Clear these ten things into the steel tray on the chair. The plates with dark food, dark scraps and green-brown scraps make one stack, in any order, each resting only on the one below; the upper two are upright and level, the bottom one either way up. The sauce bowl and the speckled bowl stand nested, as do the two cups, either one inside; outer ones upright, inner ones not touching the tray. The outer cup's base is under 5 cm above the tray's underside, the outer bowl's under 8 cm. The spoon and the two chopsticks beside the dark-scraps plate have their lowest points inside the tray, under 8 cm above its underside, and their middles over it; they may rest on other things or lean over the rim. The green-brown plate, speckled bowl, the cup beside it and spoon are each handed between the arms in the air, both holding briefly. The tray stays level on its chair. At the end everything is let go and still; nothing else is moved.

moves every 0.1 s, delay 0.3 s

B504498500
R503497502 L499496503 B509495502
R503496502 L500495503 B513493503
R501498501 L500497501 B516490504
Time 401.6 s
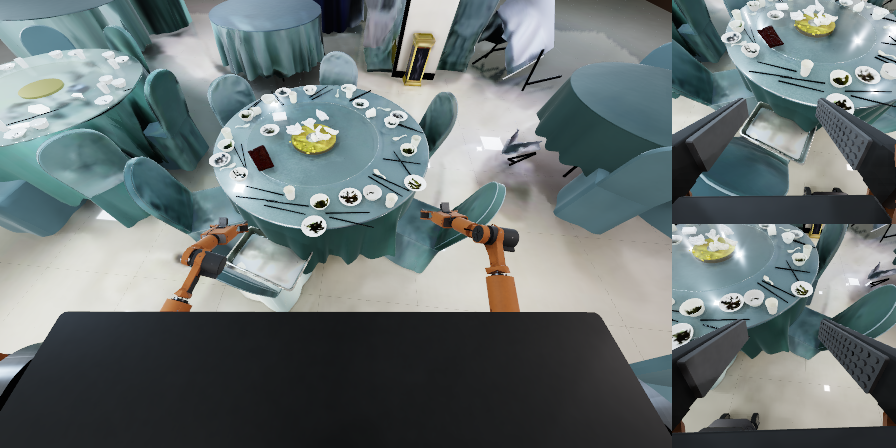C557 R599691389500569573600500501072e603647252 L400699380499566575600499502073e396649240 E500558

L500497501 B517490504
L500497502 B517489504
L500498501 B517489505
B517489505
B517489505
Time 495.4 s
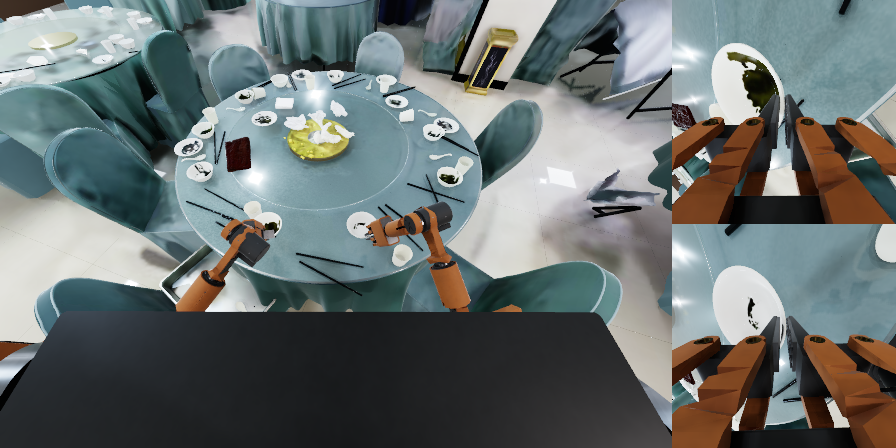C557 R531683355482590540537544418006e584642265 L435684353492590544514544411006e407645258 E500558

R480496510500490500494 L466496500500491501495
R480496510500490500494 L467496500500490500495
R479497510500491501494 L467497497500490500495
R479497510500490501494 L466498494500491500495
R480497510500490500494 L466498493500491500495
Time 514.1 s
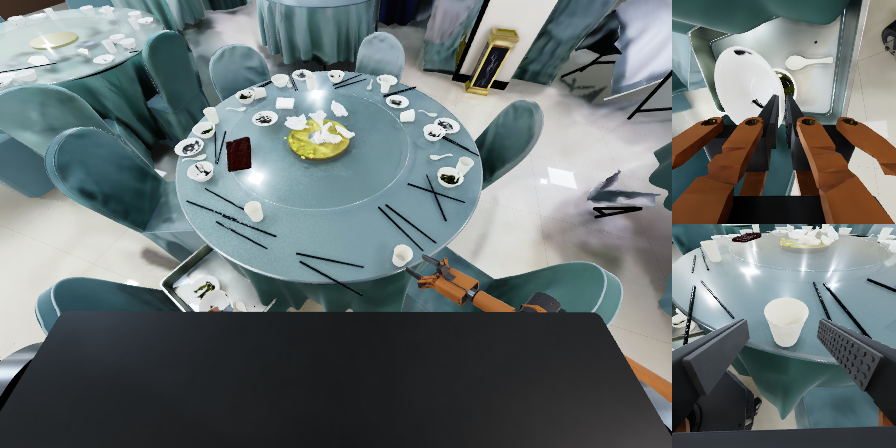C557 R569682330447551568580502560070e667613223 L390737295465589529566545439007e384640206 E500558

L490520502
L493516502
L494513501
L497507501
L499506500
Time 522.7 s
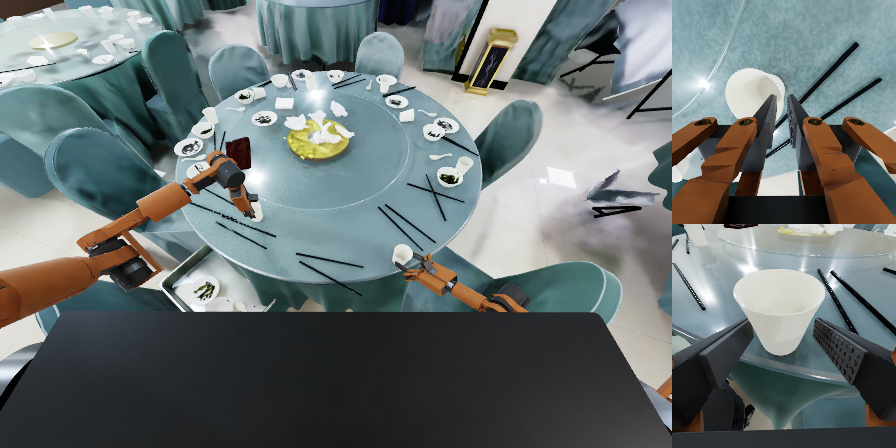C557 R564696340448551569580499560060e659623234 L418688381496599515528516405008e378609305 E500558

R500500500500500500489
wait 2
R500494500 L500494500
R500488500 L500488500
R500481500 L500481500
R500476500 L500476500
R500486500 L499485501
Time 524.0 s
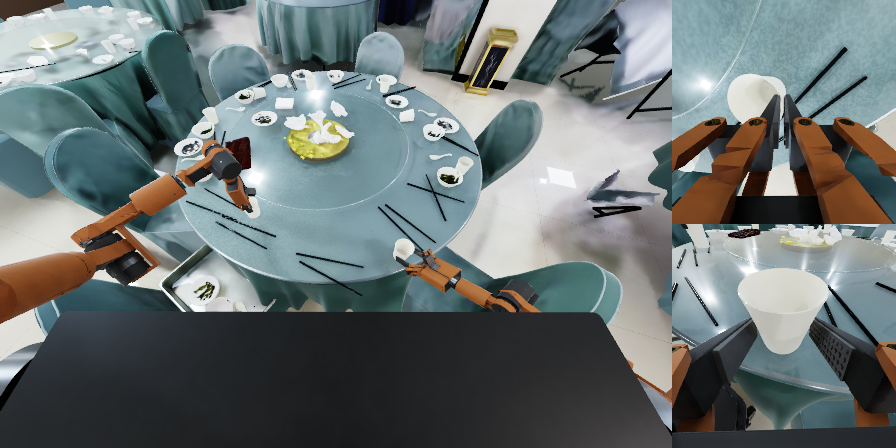C557 R563687340448550569579499561057e660621233 L418680381495599515528516405003e376606306 E500558

R491498502 L491490493500499500497
R482496504500498500490 L482480486500498500497
R479495505 L478478484500498500497
R487497504 L486486490
R480496505500498501490 L485488489500498501497
R470493507500496500490 L479485484
R467492509501496500490 L474488481500495500497
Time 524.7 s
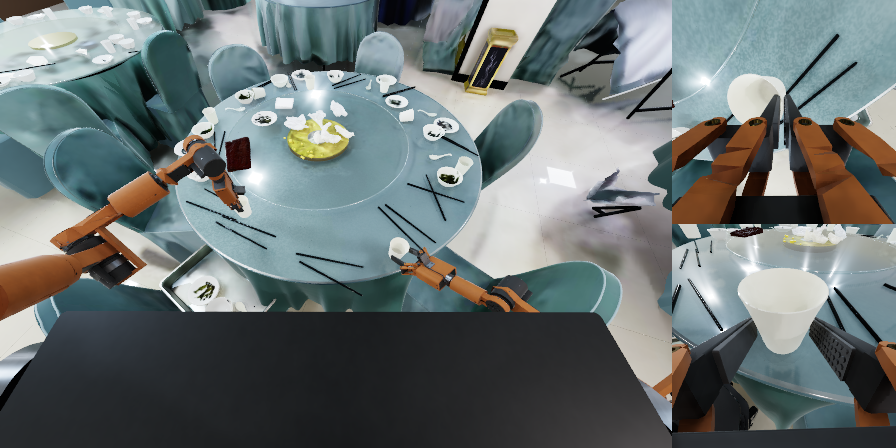C557 R558687341447551568578499562057e657624235 L411672376495599515530516406003e369605303 E500558

R467494509501496500490 L472493480500492500497
R466495509500496500490 L472499479500492501497
R466496509500496501490 L473503479500491501497
R466497509501496501490 L473505479500491500497
R467497509501496500490 L473506479500491500497
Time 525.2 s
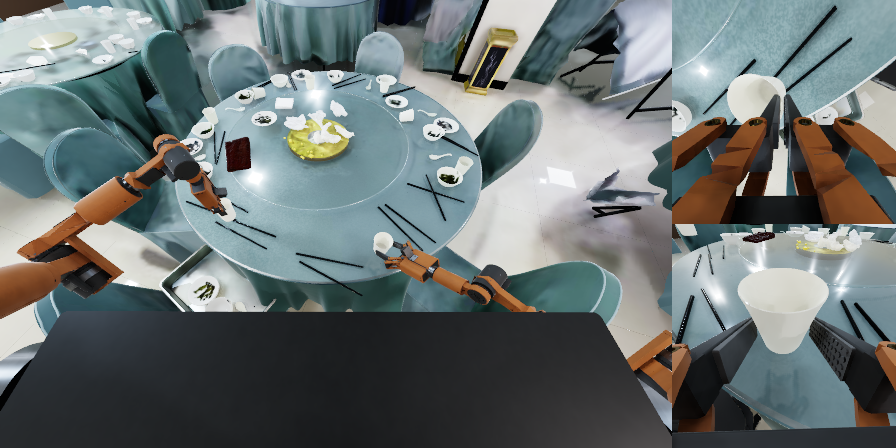C557 R540684346442551564574499567057e649630245 L398667366493599515540516410003e357604296 E500558

R467498509500496500490 L475509477500491501497
R466498510500496500490 L477511476500492501497
R466498510500496500490 L482514474499492501497
R466498509501495500490 L485517473499492501497
R467498509501495501490 L489520473500494500497
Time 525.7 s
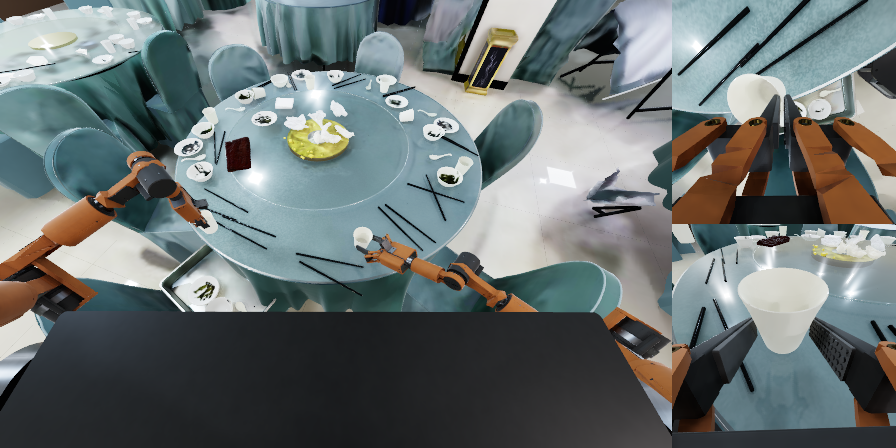C557 R525683350438550560569499572057e639634255 L386670355490599513554517417003e349606285 E500558

R467498510500496501490e474506516 L492521474500496500497
R467498510500496500490e471507514 L495522474500497500497
R466498508500496501490 L497523474
R466499509500496500490 L499525474500498501497
R466498510500496500490 L500525475
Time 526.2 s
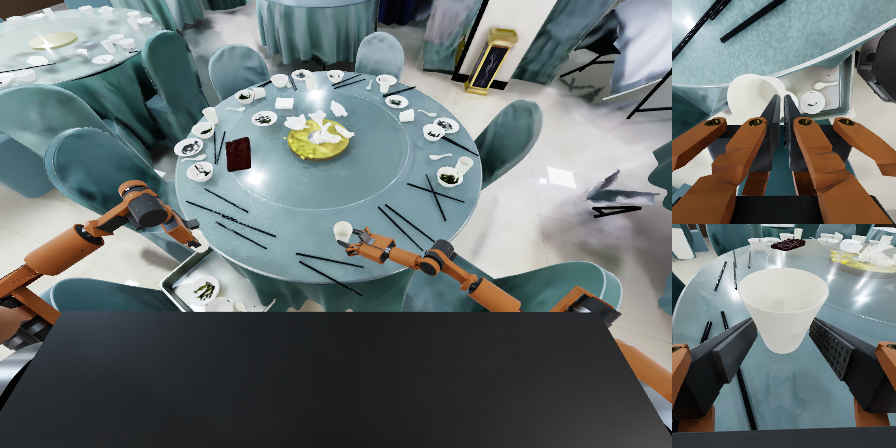C557 R507683356433550555563499578057e627636267 L380679341488599512563517424003e343610272 E500558

R466498510501496501490 L502524475499499500497e495505480
R466498510501496500490e469502512 L503524475e496504481
R466499509500496500490e466503508 L503524476500499500497
R466498509499497501490 L504525476
R467500509499497501490 L505525476500498500497
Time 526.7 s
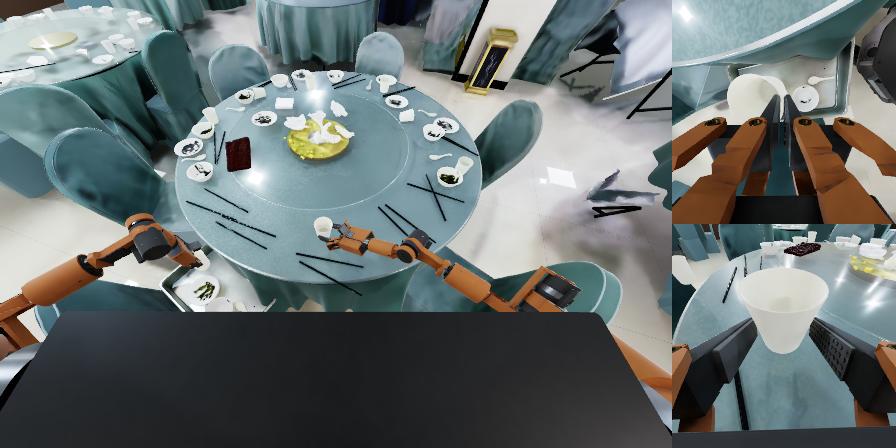C557 R488683362429550550556497583056e612636278 L380693326487598511566517427003e341615258 E500558

R466498510500497501490 L505525476
R467499510501497500490e464499505 L505525476
R467498510501497500490e461500501 L504524477500499500497
R466499508498498501490 L504524477500498500497
R466499509499497501490 L505525476
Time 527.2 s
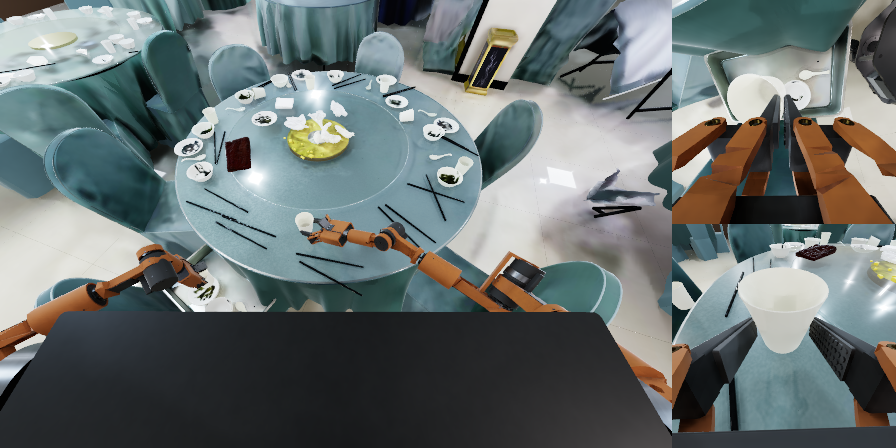C557 R472683367426549546552498585056e598634285 L382705315487598512568518429003e342619248 E500558

R478498507 L505525476499499500497e503505485
R490498503e482503492 L505524477e503504486
R496499501e486506487 L505524477500499500497
R499501498 L505525476500498500497
L505524476
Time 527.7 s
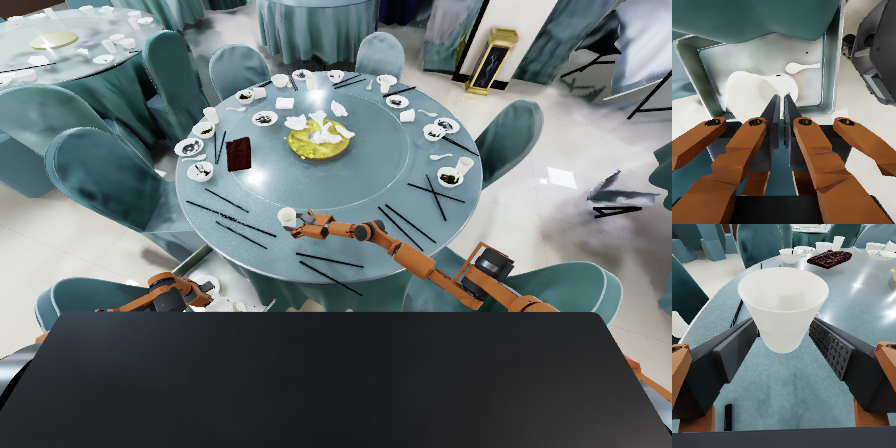C557 R457682371424549542548499588056e582631289 L385718303487598511570517430003e344623238 E500558

L505524477500499500497
L505524477500498500497
Re495502495 L505524476
Re495502495 L505525477500499500497
L505526478e508505489
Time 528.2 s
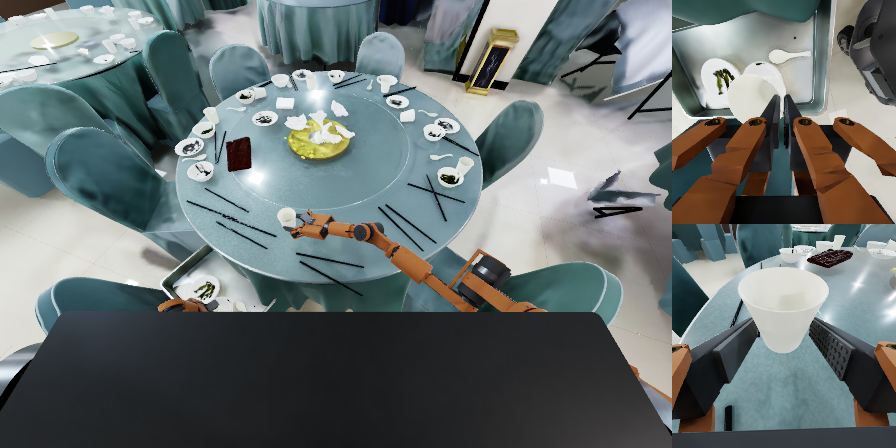C557 R457683370424549542548500588056e579633286 L388731291486598511571518432003e348626228 E500558

L504528481500499500497e509506492
L503529484
L503530491
L502529496
L501519498
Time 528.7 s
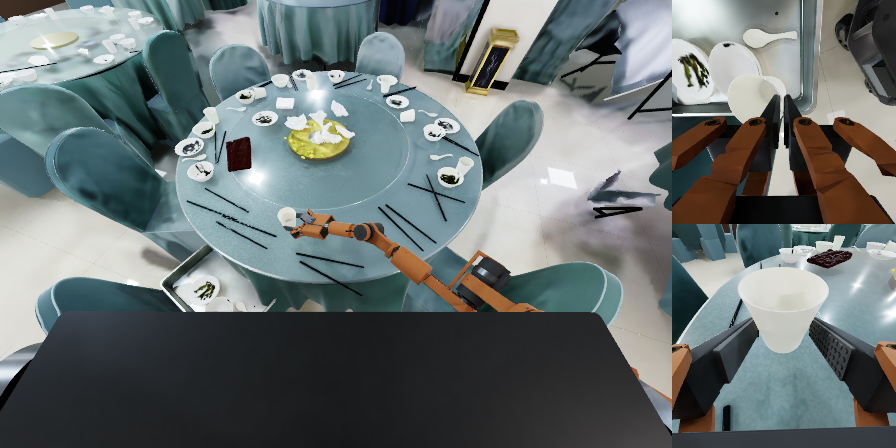C557 R457683370424549542548499588056e579633285 L390745279486598511573518434003e353629222 E500558

L501515500
L500516501
L500514501
L501511500
L501509500
